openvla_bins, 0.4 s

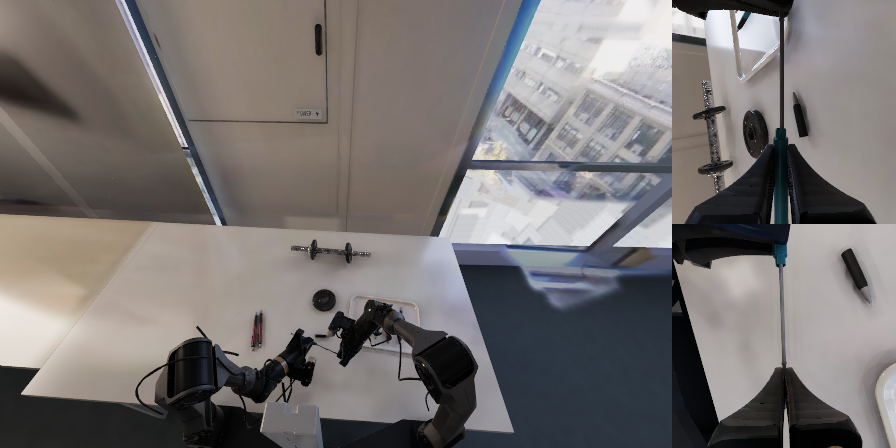R 17 417 832, -44 77 46, 35 -33 88, 1. L -90 391 855, 49 -10 87, -22 95 23, 9. Camera 952, 1 -71 -71

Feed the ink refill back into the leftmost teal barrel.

128 128 128 128 128 128 0 135 130 127 128 128 128 0
